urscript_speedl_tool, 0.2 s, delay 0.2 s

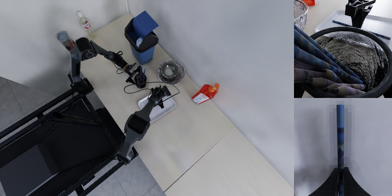R 74 888 222, 2 100 4, 45 3 -89, 7. L -56 844 372, 72 41 -56, -61 0 -79, 86. Camera 911, 0 97 26, 100 0 0

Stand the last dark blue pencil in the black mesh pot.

speedl(in_tool([0.014, -0.085, -0.110, 0.33, 0.50, -0.38]), a=5) # right
rq_move(255) # right
speedl(in_tool([0.000, 0.000, 0.000, 0.00, 0.00, 0.00]), a=5) # left
rq_move(77) # left
